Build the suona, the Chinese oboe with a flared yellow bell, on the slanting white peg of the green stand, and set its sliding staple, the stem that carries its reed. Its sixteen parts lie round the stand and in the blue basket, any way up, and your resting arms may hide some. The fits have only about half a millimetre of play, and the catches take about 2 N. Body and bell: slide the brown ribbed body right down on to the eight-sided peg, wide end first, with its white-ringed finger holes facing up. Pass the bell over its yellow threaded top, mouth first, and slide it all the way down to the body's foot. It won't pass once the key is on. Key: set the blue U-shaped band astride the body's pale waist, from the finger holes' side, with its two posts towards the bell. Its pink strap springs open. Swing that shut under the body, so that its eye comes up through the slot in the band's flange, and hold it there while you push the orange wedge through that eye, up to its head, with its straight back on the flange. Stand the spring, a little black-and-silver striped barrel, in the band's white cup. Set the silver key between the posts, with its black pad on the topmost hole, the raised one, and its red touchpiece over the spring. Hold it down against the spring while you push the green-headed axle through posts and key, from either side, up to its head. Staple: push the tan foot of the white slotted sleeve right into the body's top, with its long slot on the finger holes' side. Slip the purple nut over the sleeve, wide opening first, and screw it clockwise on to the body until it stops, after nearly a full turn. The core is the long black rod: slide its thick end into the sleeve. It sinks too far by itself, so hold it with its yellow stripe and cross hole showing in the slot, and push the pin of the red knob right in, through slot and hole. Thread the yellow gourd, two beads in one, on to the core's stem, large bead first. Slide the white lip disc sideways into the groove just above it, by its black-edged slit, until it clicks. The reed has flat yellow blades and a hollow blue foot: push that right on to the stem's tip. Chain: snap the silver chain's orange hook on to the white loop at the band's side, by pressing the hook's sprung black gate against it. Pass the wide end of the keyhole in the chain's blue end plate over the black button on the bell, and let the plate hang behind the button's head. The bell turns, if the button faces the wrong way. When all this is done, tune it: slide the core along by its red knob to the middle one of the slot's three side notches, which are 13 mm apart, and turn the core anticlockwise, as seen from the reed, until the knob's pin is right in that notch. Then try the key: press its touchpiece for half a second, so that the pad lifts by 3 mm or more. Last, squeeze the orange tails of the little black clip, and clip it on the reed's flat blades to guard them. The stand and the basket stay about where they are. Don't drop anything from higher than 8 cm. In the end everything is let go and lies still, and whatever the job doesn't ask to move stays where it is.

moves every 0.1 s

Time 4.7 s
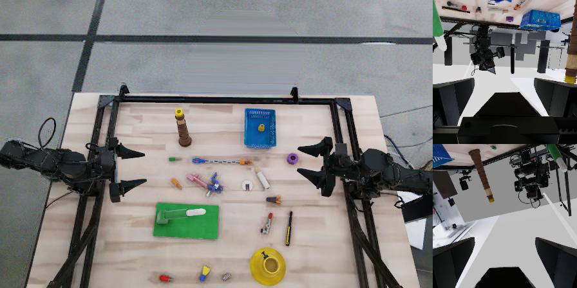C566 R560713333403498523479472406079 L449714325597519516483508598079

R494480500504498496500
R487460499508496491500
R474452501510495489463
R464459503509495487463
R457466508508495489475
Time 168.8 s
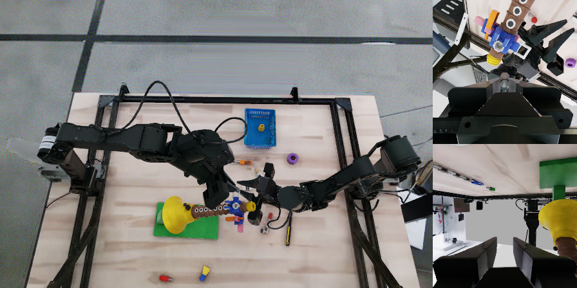C566 R516735319410526535464502407020 L512689301570568479484545588012

L496504490516509503490
L498502494510506502490
L497503494509506502490
L497503494510506503490
L497502493509506503490
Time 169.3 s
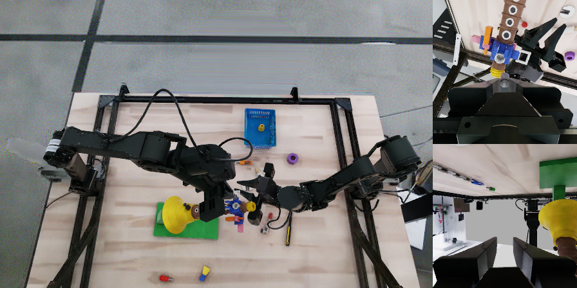C566 R516735319410526535464502407020 L510690298565574484494526596012

L497502495509506502490
L497503496509506502490
L496502495509506502490
L497501495508506502490
L497501496507505502490
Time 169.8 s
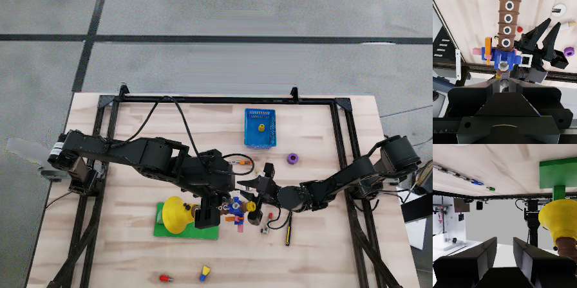C566 R516735319410526535464502407020 L508692295561579488504512599012

L498501497505504502490
L499502499503502501490
L501503499502502500490
L502504499502501500490
L501502499
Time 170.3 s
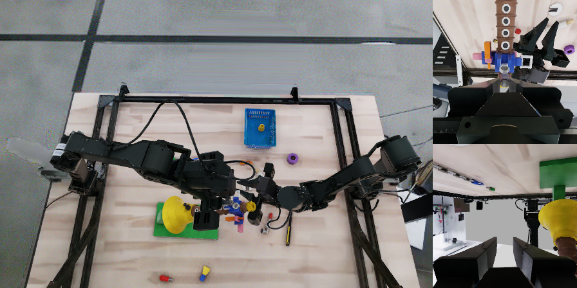C566 R516735319410526535464502407020 L508693295559580490507508599012

L501504499
L502504500
L503503499
L503503500
L502504500
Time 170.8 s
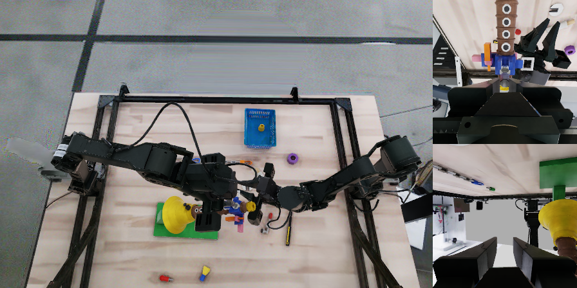C566 R516735319410526535464502407020 L509695294559580490507507599012

L502504500
L502504499
L502502499
hold
hold
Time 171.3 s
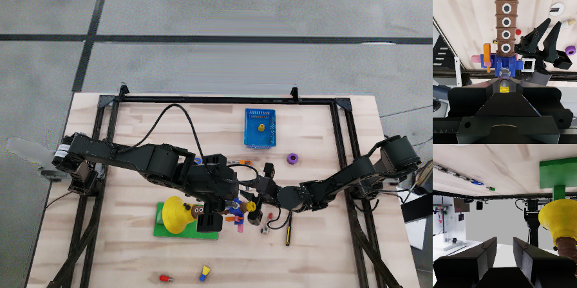C566 R516735319410526535464502407020 L510696294559580490507507599012

hold
hold
L501502500501501500490
L501504499
L501504500501500501490
L502503500
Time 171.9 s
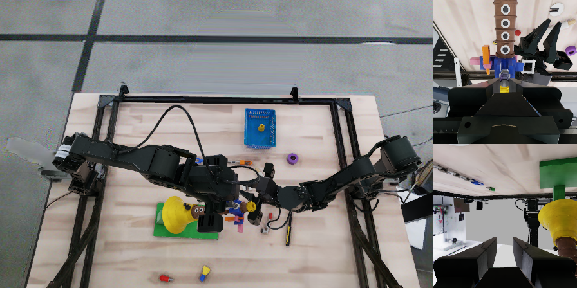C566 R516735319410526535464502407020 L511697294559580491508506600012

L502502501
L501502500
hold
L500500498
L501500498
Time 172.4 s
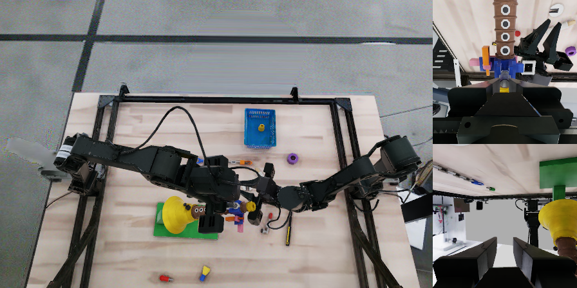C566 R516735319410526535464502407020 L511697294559580491508506600012

L502499500
L502500501
hold
L500500501
L500502501
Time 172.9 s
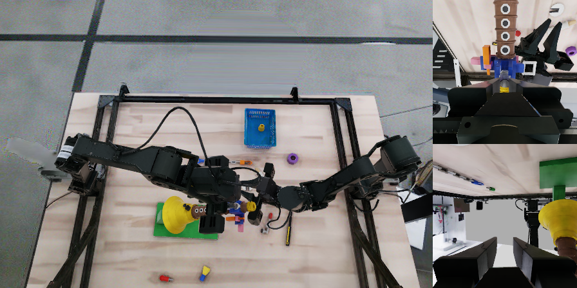C566 R516735319410526535464502407020 L511697294558581491508506600012

L499502502
L499501500
L499500500
L501501499
hold
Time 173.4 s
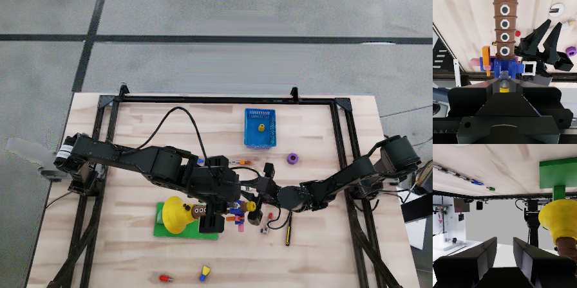C566 R516735319410526535464502407020 L511698294559580491508506600012

hold
hold
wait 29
L501500500501500500490
L502501501501499499490
L502502500501498500490
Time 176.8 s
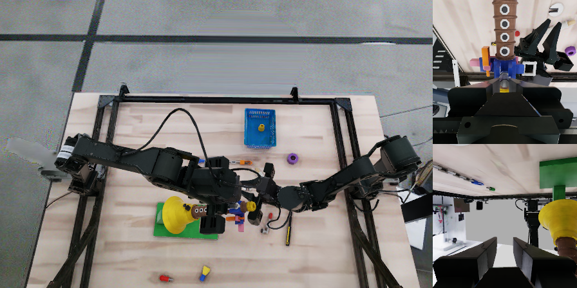C566 R516735319410526535464502407020 L512698294559580492507505600012

L501502500502498500490
L501500499
L502501500502499500490
hold
hold
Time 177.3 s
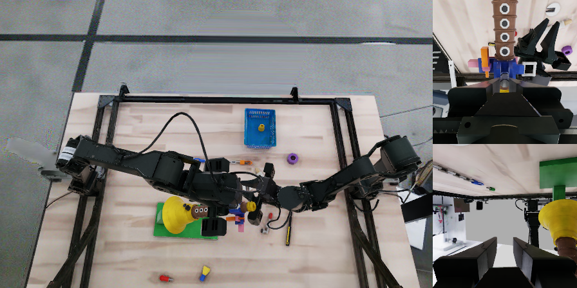C566 R516735319410526535464502407020 L512699294559581495505502600012

hold
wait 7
L500500500500500500514
L500500500500500500512
L500500500500500500510
hold
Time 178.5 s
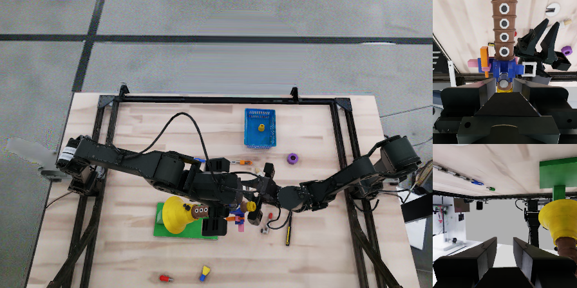C566 R516735319410526535464502407020 L512699294559581495505502600022

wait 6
L496495500
L492490500
L490487500
L493490501
L493491500
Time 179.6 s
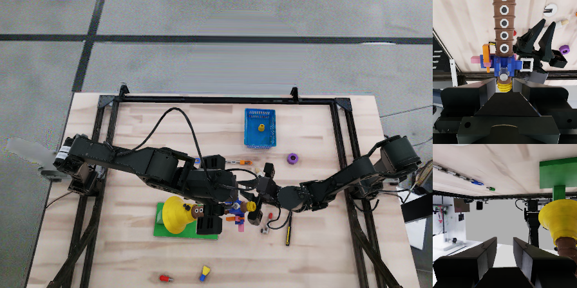C566 R516735319410526535464502407020 L509695294559581495505502600022

L492490500
L490488500
L493491500
L497496500
hold
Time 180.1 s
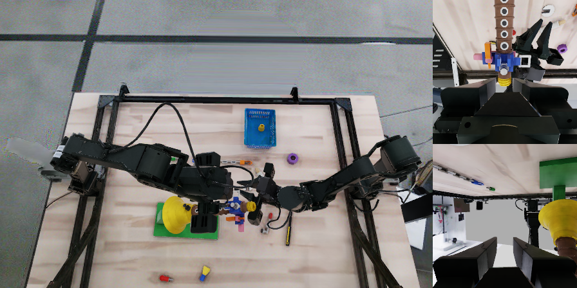C566 R516735319410526535464502407020 L507691294559581495505502600022

hold
hold
L500501503
L499507510501499501500
L498515520502499503500
L497522530502498505500
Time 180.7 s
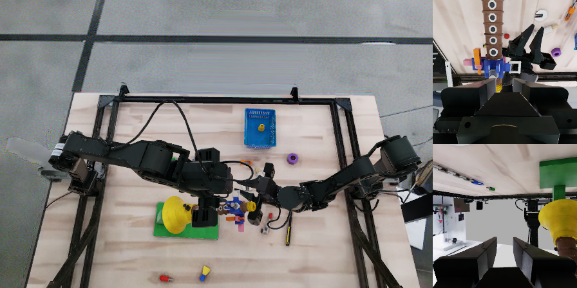C566 R516735319410526535464502407020 L506695300557582498503500600022

L494530539503498506500
L489536545503498507500
L484541550503497507500
L477545553502497508500
L470548552502497509500
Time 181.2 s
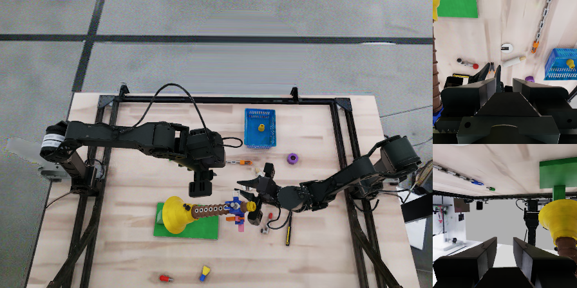C566 R516735319410526535464502407020 L498714324546589504498496600022

L464550550501497509500
L458551545500497509500
L454550540499497508500
L451547533498498507500
L452544525498498507500
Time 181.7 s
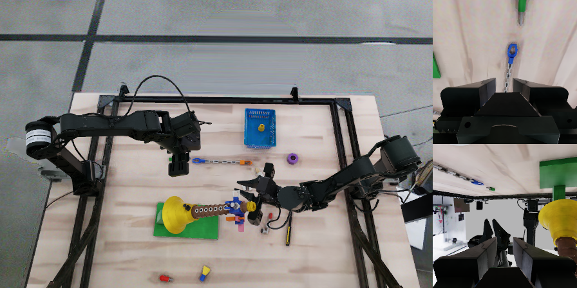C566 R516735319410526535464502407020 L478736344534594505494497600022

L454539519498498506500
L458534512497498505500
L465528508497498503500
L475520504498499502500
L485512501
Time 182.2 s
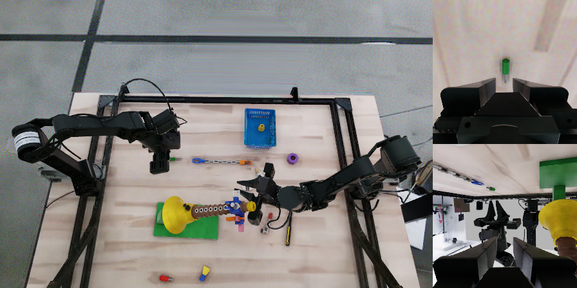C566 R516735319410526535464502407020 L458752350527596502490501600022

L494504500
hold
hold
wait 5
L501504500
L502508500
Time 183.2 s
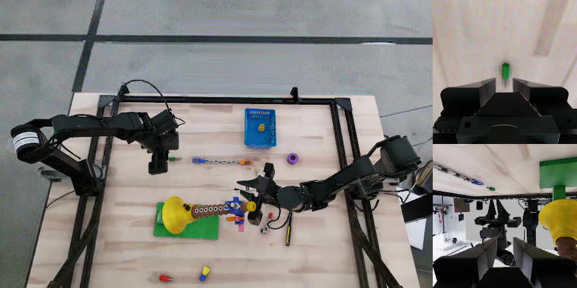C566 R516735319410526535464502407020 L458753350527596502491501600022

L502509500
L503507500
L502507500
L502506500
L501506500
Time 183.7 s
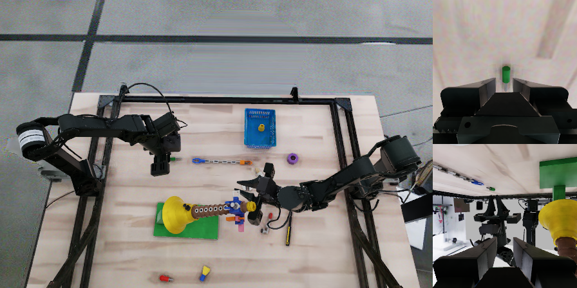C566 R516735319410526535464502407020 L459757350527596502491501600022

L501506500
L501506501
L501505501
L501504500
L501504500
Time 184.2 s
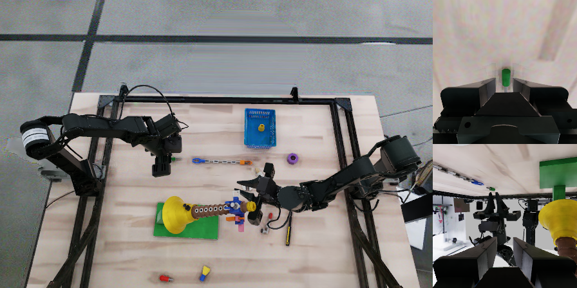C566 R516735319410526535464502407020 L460759350527596502491501600022

L500504500
L501503501
L501504500
L501504500
L501504500
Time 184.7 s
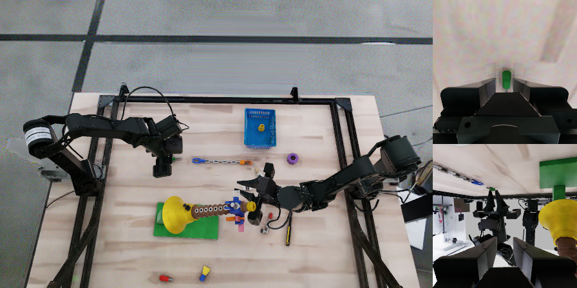C566 R516735319410526535464502407020 L460761350527596502491501600022

L501504501
L501505500
L501504500
L500502500
hold
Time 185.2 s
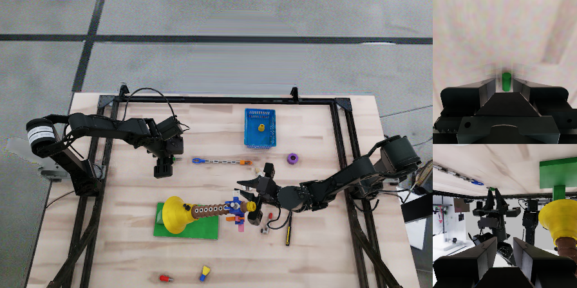C566 R516735319410526535464502407020 L460762350527596502491501600022

hold
hold
L500500500501500500477
L500500501501500500477
L500500500500500500488
L500500500500500500489
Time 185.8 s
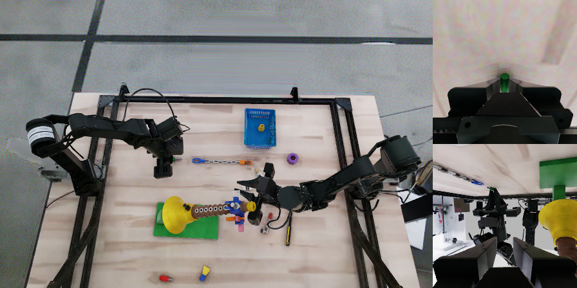C566 R516735319410526535464502407020 L460762350527596502491500600012

L500500500500500500489
L500500501500500500489
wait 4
R505503498503494498500 L500494500
R509505495506487496500 L500488499
R507505497505490496500 L500490499
R507504497504490496500 L500490500
R509505496505487496500 L500488500
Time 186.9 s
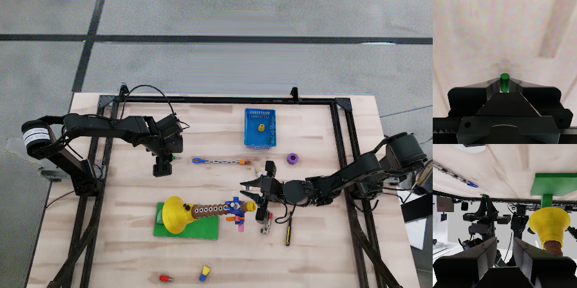C566 R520737318407530522480509402020 L460758350527596502491500600011

R507505496504489497500 L500491500
R508505496505489497500 L500496500
R510506496506487496500
R512508494507483495500
R512508494507483495500
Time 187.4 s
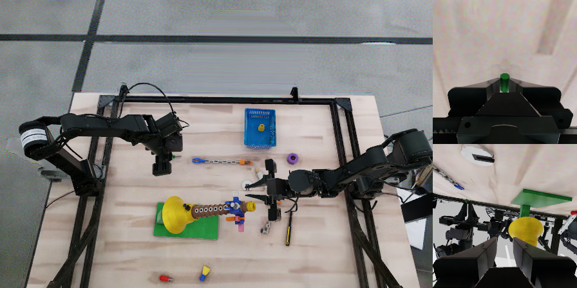C566 R524739316406534505502518402020 L460756350527596502491500600011

R512508494507483495500
R513508494507482494500
R513508494507482494500
R513508495507483495500
R512508494507483496500
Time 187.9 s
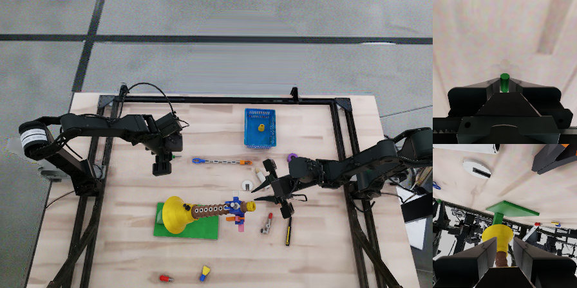C566 R530743313412544481533527409020 L460756350527596502491500600011

R513508494507483495500
R513507495507483495500
R513508495507483495500
R512507495507483495500
R512507495507484495500
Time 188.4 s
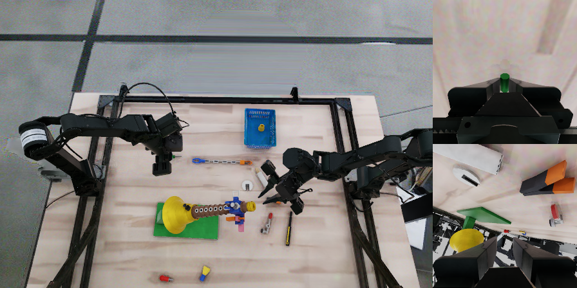C566 R537747311426555461562532429020 L460756350527596502491500600011

R507504497504490497500
R507504497504491498500
R508505497504489497500
R508505497505489497500
R507504497504490497500
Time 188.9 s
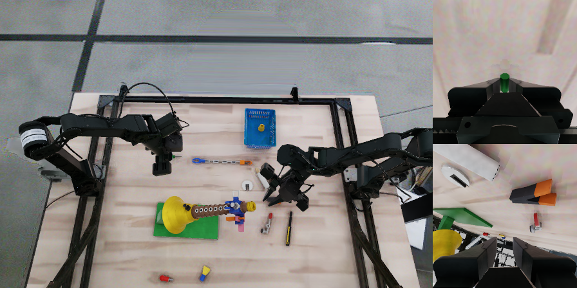C566 R541749309437562453576533444020 L460756350527596502491500600011

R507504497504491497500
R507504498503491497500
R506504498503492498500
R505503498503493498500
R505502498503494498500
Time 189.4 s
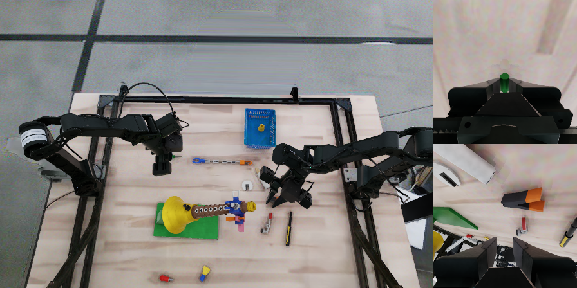C566 R544751308447567448584532456020 L460756350527596502491500600011

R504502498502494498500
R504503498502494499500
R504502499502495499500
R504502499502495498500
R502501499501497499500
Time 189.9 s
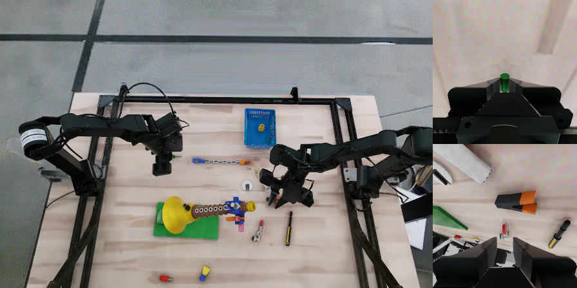C566 R546752307454570446588531465020 L460756350527596502491500600011

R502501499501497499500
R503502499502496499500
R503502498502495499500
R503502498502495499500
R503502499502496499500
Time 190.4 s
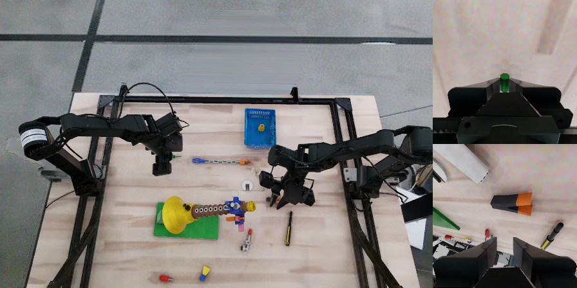C566 R547753307459573445591530472020 L460756350527596502491500600011

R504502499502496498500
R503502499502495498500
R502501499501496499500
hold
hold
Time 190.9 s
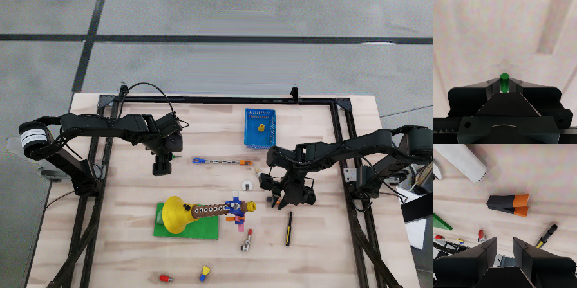C566 R548754306464574444593529478020 L460756350527596502491500600012

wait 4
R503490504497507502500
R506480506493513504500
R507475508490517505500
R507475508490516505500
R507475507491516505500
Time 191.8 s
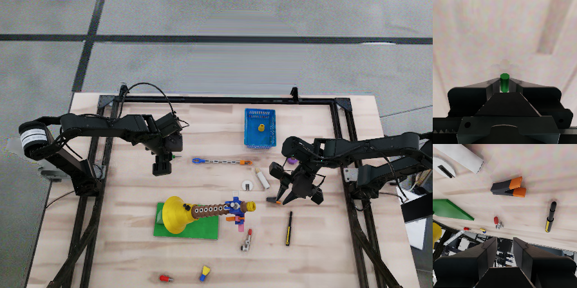C566 R551745309448565445585531456020 L460756350527596502491500600012

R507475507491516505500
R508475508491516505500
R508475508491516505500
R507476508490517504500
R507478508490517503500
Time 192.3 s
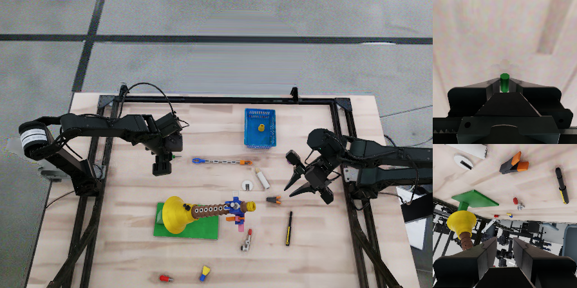C566 R555731313426551455563528428020 L460756350527596502491500600012

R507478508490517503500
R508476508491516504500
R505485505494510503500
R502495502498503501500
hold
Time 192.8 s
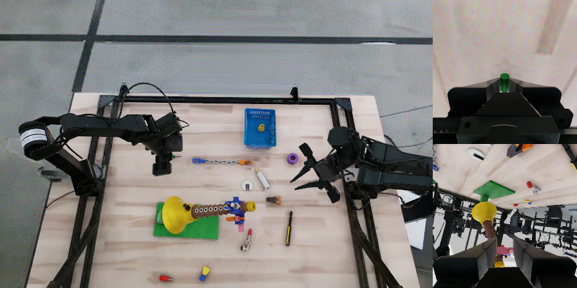C566 R557723316417542465548523415020 L460756350527596502491500600012

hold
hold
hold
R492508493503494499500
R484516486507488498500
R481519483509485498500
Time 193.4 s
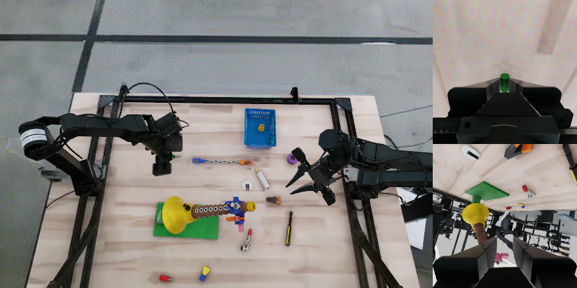C566 R553727312422547458557526422020 L460756350527596502491500600012

R481520484509485497500
R481521484509484496500
R480520484509484496500
R480520484508485497500
R481521485508485497500
